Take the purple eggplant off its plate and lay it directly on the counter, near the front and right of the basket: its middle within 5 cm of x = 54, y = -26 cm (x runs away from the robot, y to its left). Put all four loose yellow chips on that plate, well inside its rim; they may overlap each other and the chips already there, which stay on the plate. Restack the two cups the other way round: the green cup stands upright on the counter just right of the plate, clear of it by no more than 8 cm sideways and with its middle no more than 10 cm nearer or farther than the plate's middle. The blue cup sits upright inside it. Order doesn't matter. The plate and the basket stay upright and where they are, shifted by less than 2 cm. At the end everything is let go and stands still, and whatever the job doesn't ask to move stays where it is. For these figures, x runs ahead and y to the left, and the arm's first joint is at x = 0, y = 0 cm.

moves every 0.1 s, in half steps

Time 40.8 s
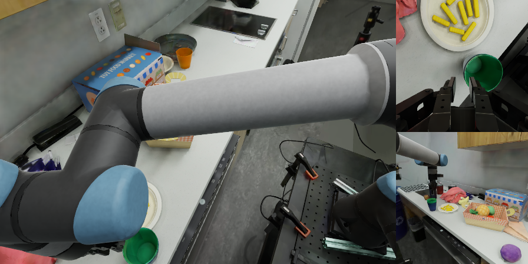C551 R455625272515599503597485519022

hold
R502508502
R506520503
R513538505
R515546506
R511544507
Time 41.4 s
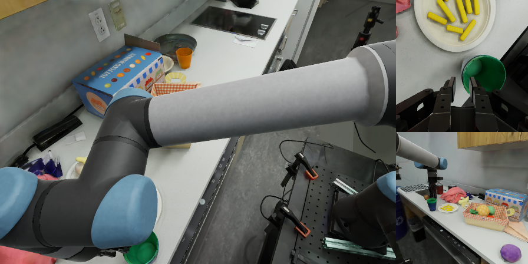C551 R457632272515599503597485519022

R507534507
R503518506
R503510506
R500504504
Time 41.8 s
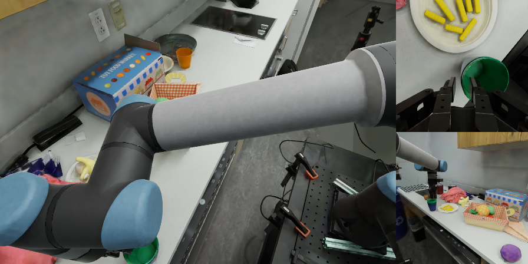C551 R458634273515599502597485519022

R500504504
R500504502
R500504502
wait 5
R500502500500500498478
R500500500500500498478
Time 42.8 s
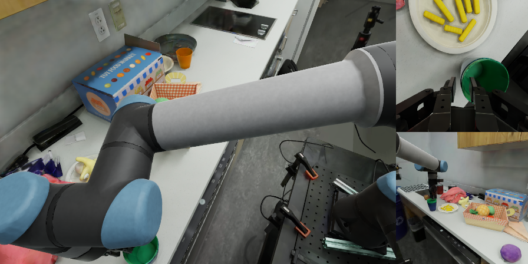C551 R458635273516599502597484519014

R500500500500500500479
R498498500500500500494
R500482500
R500468500
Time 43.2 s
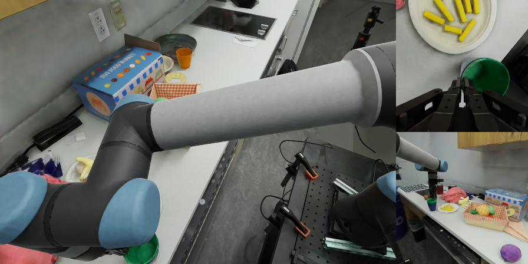C551 R458634273516599502597484519003

R500434500
R498406500
R498380504
R501376508
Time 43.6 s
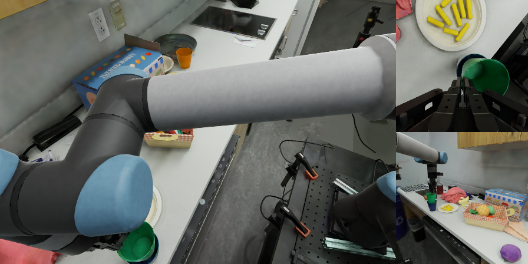C551 R458619274517599502597483519003

R510408533
R518442554
R531492593
R537514614
